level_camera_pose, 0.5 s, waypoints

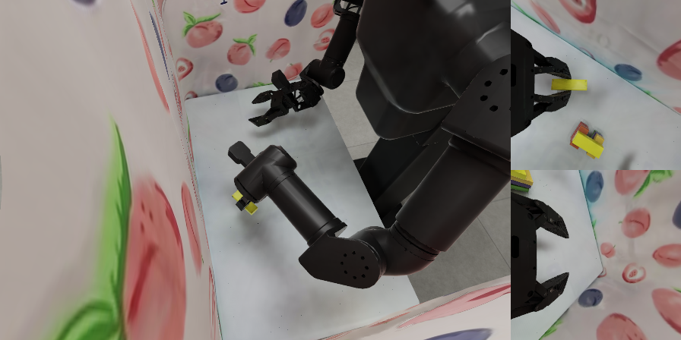R -26 883 740, -84 53 12, 14 0 99, 85. L -29 874 362, -29 96 6, 69 16 71, 31. Camera 972, 0 88 48, 100 0 0
R494721435416553512514500599085 L493718341471596506569516571031

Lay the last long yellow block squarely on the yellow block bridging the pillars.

L510718373477595519594516531017
